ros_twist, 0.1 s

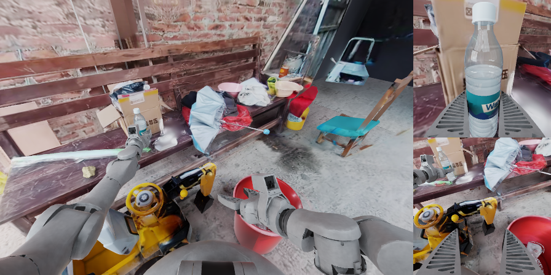R 398 -59 547, 69 37 -62, 37 -92 -14, 95. L 826 413 513, 95 20 -25, 21 -98 1, 67. Base. Camera 42 28 1059, 80 2 -59, 2 -100 0

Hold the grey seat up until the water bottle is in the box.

right_twist: {linear: {x: 0.000, y: 0.000, z: 0.000}, angular: {x: 0.00, y: 0.00, z: 0.00}}
right_gripper: {position: 0.096}
left_twist: {linear: {x: 0.010, y: -0.008, z: 0.018}, angular: {x: 0.00, y: -0.05, z: -0.02}}
left_gripper: {position: 0.026}
cmd_vel: {linear: {x: 0.000, y: 0.000}, angular: {z: 0.00}}
